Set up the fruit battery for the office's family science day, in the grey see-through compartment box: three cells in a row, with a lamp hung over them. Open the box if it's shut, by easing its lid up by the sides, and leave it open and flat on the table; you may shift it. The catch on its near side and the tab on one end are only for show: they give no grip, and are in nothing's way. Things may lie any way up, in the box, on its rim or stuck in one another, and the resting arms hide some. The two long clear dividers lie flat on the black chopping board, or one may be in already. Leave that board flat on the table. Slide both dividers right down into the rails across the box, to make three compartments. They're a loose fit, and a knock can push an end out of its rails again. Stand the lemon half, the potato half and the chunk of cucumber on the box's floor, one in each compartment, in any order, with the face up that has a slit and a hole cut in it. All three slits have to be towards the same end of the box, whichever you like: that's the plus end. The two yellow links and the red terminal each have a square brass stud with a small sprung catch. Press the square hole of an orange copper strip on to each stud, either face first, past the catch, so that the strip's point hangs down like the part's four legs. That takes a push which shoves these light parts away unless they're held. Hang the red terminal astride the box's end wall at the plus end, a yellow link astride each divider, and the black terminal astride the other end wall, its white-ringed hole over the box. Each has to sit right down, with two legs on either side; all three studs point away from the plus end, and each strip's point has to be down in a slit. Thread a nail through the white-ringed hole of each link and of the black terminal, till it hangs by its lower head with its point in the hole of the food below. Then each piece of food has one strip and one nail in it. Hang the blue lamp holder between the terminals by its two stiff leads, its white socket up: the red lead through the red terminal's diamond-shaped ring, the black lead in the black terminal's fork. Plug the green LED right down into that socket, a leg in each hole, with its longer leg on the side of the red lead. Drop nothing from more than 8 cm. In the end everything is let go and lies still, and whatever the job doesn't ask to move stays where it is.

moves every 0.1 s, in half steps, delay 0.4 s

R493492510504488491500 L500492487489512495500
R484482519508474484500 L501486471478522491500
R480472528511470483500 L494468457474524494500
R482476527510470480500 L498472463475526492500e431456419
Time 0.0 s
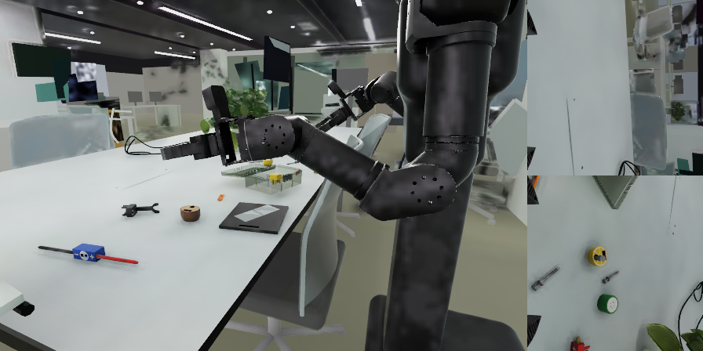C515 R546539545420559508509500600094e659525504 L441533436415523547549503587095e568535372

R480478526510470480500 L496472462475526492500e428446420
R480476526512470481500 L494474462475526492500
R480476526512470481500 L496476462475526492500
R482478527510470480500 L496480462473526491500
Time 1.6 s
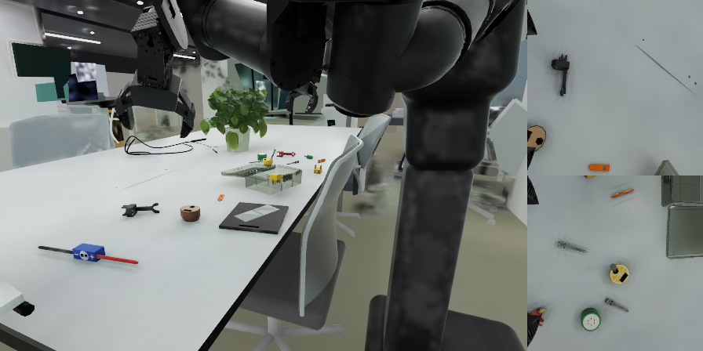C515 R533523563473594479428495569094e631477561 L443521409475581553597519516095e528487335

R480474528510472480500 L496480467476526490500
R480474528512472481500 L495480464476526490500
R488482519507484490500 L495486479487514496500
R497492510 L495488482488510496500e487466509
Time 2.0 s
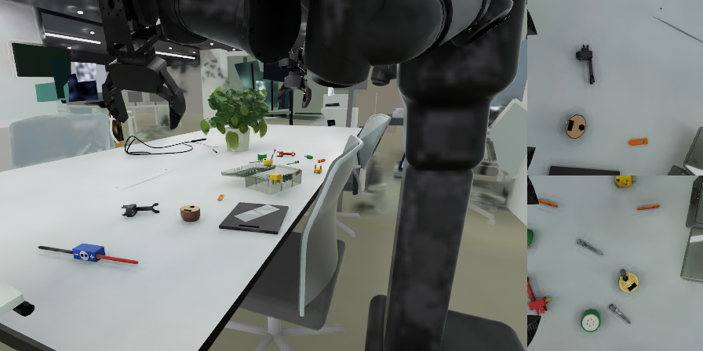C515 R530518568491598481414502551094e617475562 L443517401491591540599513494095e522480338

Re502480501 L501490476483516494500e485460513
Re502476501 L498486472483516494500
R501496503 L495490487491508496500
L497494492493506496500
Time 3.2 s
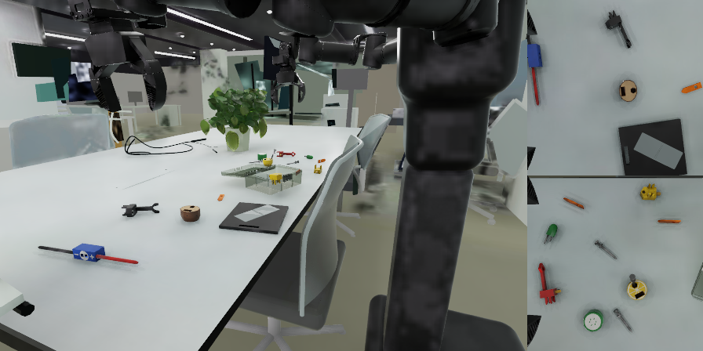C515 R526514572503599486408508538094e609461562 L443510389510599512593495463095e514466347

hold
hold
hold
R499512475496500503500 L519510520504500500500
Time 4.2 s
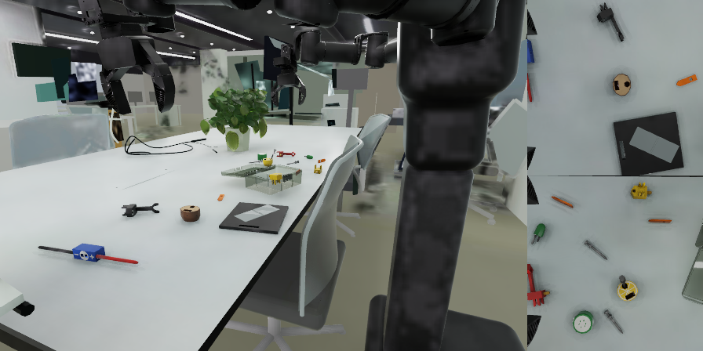C515 R526518566500599483408506538094e611461562 L447512393511599513592494461095e515464345

R502522454496500504500 L533518532
R502520454494498504500 L533520532505502498500
R500526446492500507500 L538524541509500500500
R501534434491498509500 L548528548509500500500
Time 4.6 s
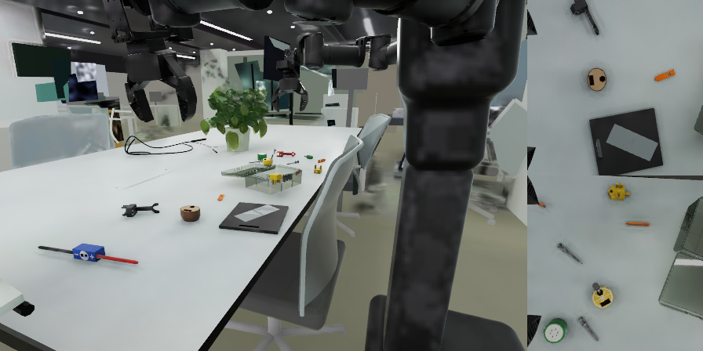C515 R526523555494597477407503538094e615463563 L455517402512598518592496460095e517464341

R504522455493498505500 L534518530
R503520457494500504500 L533518532504502500500
R500526446492500507500 L538522541509500500500
R501532434492498507500 L549528549510502498500
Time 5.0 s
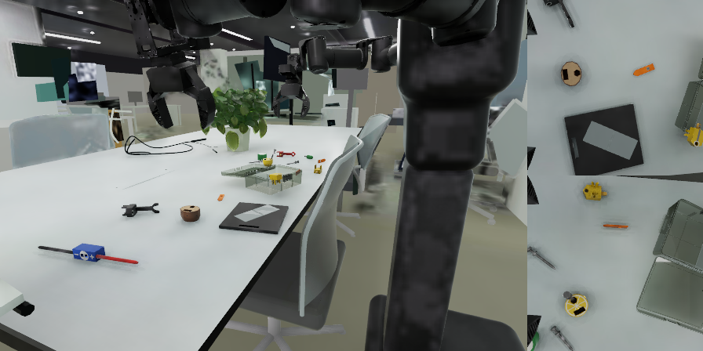C515 R525528545489596473407501538094e617465563 L462521410512597523591498460095e519466339

R503522457496500504500 L532520529
R502520454493498505500 L533518532506500501500
R501526445491500509500 L539522544508500502500
R503534435490498506500 L549528549509502500500
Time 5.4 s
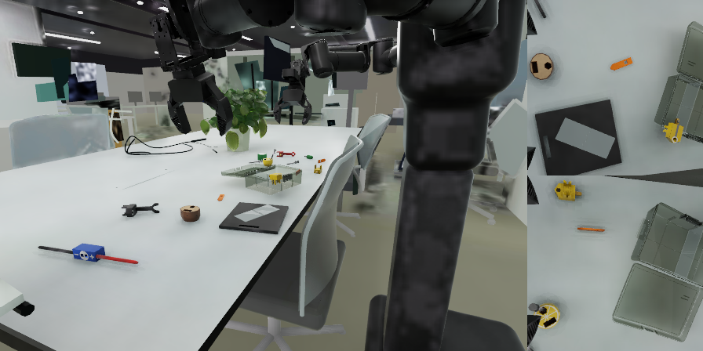C515 R525533534485593467407498537094e619467563 L470526418512595528591500459095e519468338

R504522455494498504500 L532518534505502498500
R503508481 L535518533505502498500
R503502495 L540522545509500500500
R501500498 L549526549509502500500
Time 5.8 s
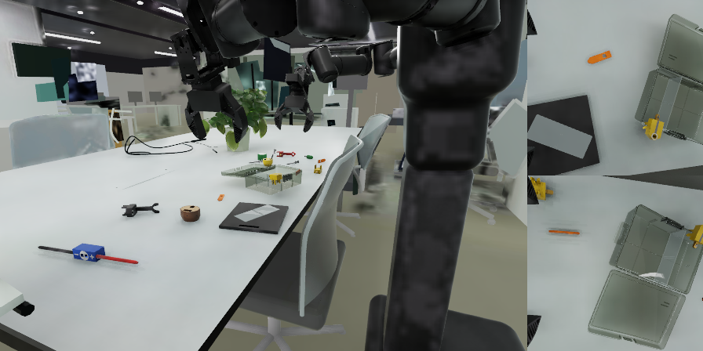C515 R525538524480590463408495538094e620469563 L477530426512594533591503460095e520470338

L535518533
L529514528504500500500
L524512528506500501500
L525512526
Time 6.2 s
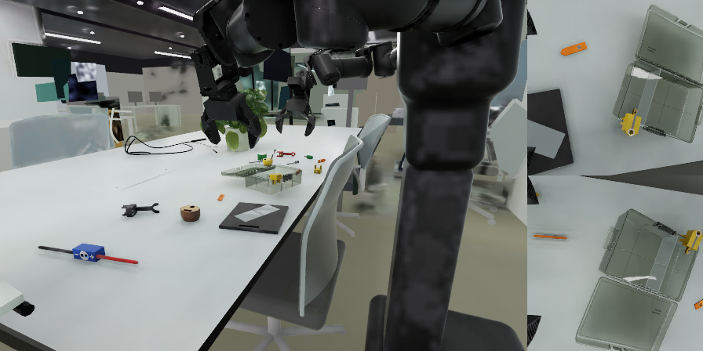C515 R526540520479590461407495537094e620470563 L485534435512592538591505460095e519473339

L519510520503500499500
L516508517
L512508512503500499500
L512506512
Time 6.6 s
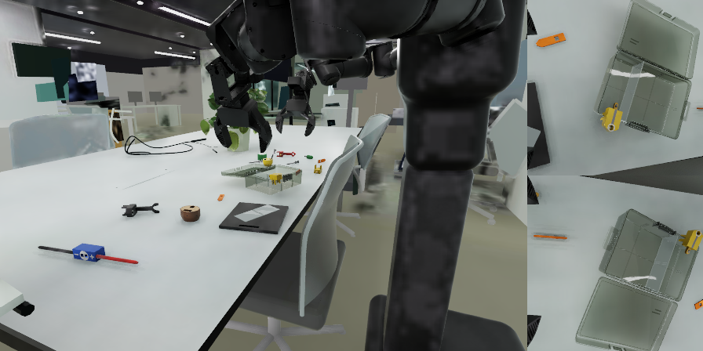C515 R526540520479590461407494537094e620470563 L490537441512590541591506460095e519475341

L511504510
L509502509504502502500
L508504511
L509504509
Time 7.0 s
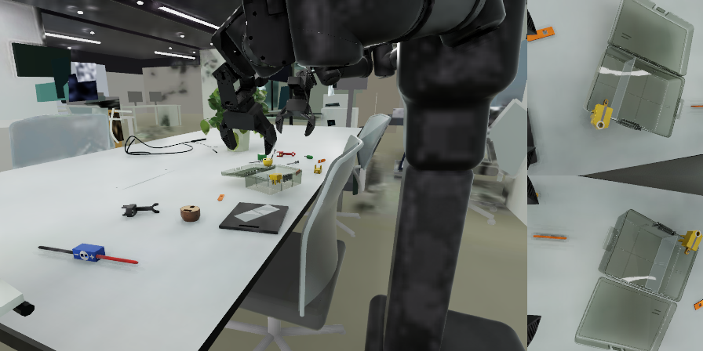C515 R526540520479589461407494537094e620470563 L493539444512590542591506460095e519477342

L506502505
hold
hold
hold
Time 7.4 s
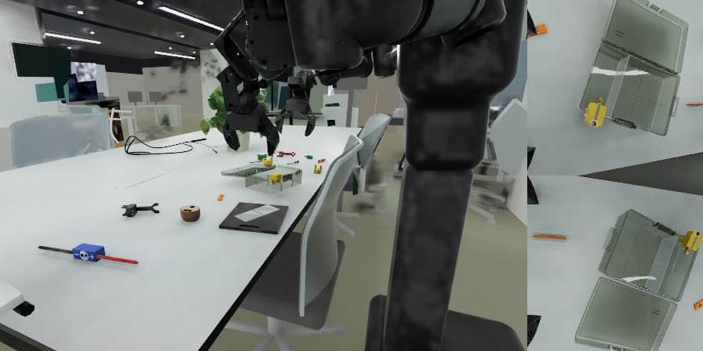C515 R526540520479589461407494537094e620470563 L495540446512589543591508459095e519478342

L503518481491508505467
L506538461482516509467
L510548452477520511471
L510546452477522511486
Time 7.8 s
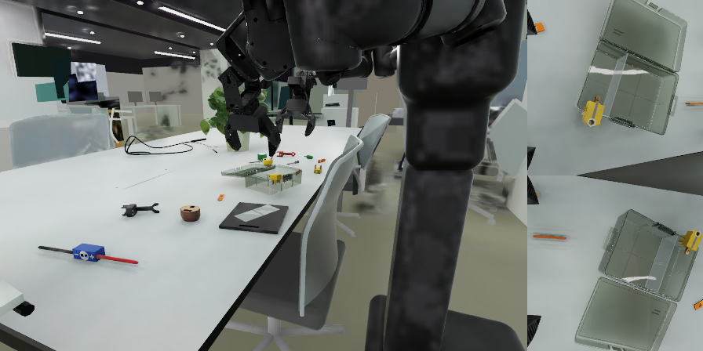C515 R526540520479589461407494537094e620470563 L495540446512589544591508459095e518478343

L511546454477522511500
L510546452477522511500
L512542457478520509500
L509536464480516508500
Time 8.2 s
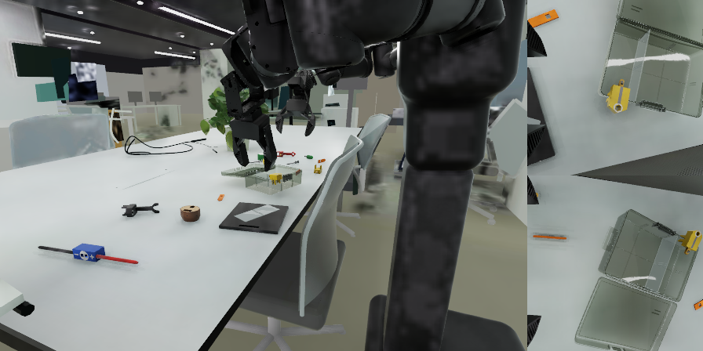C515 R526540520479589461407494537094e620470563 L496548439510595531585508448063e518477342

L509530473486514506500
L506516483492508503500
L504512487494506504500
L501512485493508505500
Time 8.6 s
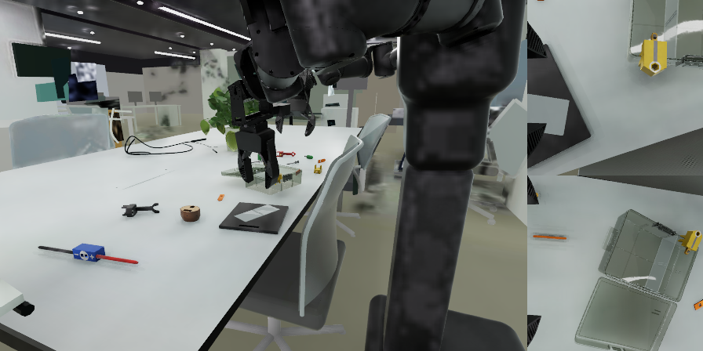C515 R526540520479589461407494537094e620470563 L498556430506599514576505435061e518477343

L505516485492508503500
L504512488495506502500
L504510488495506502500
L502510487494504504500
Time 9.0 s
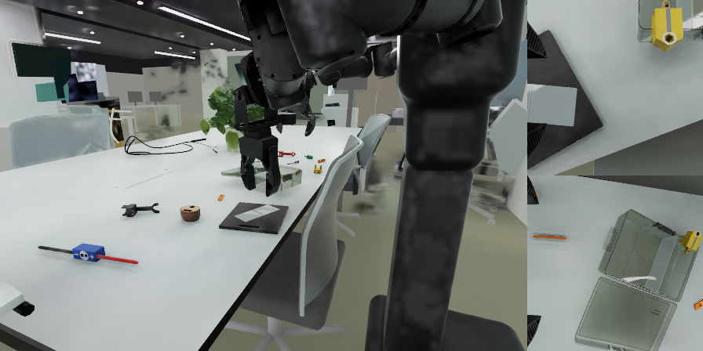C515 R526540520479589461407494537094e620470563 L499560426503600507572503431061e518477343

L502512487494504504500
L504510491495504502500
L502504496
hold
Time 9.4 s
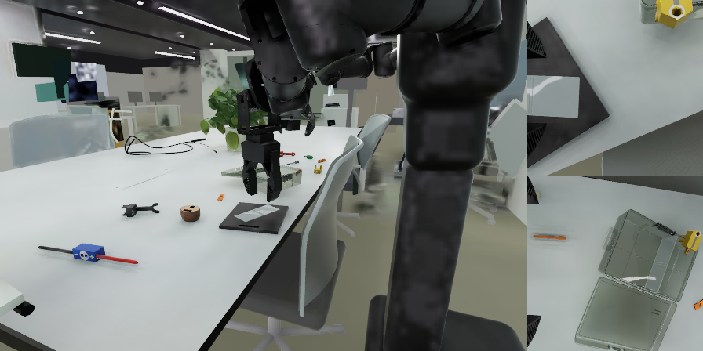C515 R526540520479589461407494537094e620470563 L499562423501600503569501427061e518477343

hold
hold
hold
L500506500
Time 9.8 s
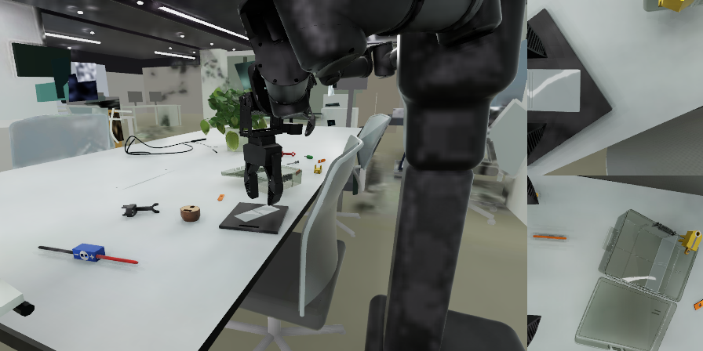C515 R526540520479589461407494537094e620470563 L500564422500600500567500426061e518477344

L500512500
L500514500
L501514498
L501516498
L500514500
L500514500
L500514500
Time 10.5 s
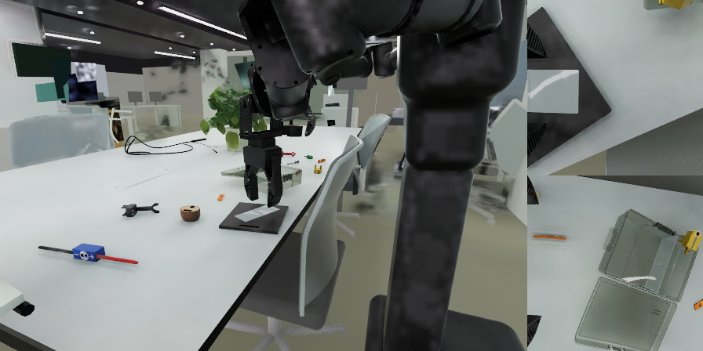C515 R526540520479589461407494537094e620470563 L500565422500600500567500426061e517478344

L501514498
L500512500
L500510500
L500510500
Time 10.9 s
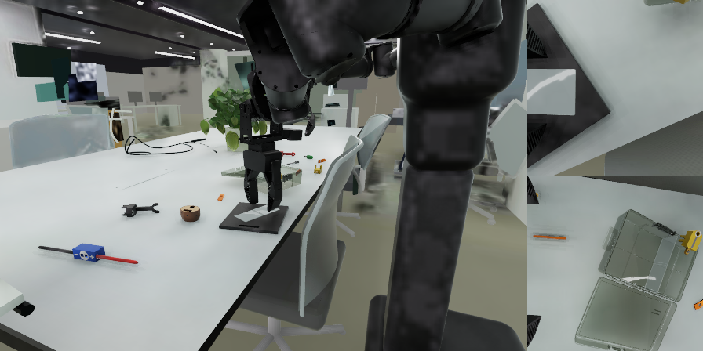C515 R526540520479589461407494537094e620470563 L500568422500600500567500426061e517479345

L500510500
L500510500
L500500500
hold
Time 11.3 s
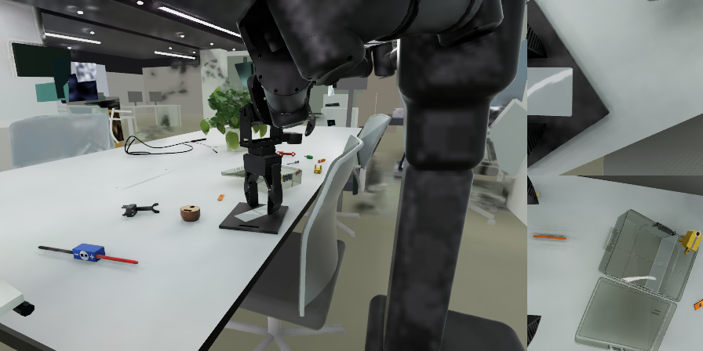C515 R526540520479589461407494537094e620470563 L500570422500600500567500426061e517479345

hold
L501498498
L501496498
hold
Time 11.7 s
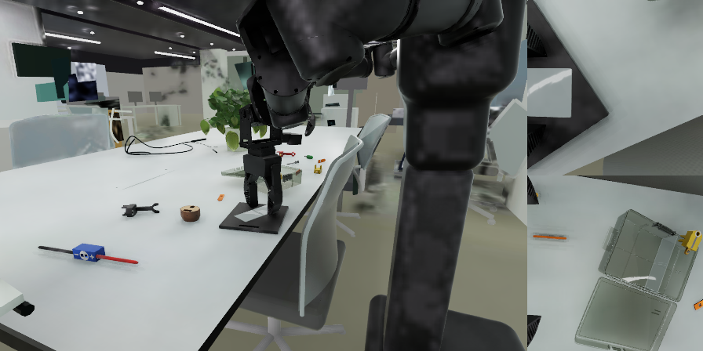C515 R526540520479589461407494537094e620470563 L499570422500600500567500426063e517480345

hold
L499496497500500500487
L499492497500500500487
L500494500500500500480
L499496502500500500486
L500498500500500500491
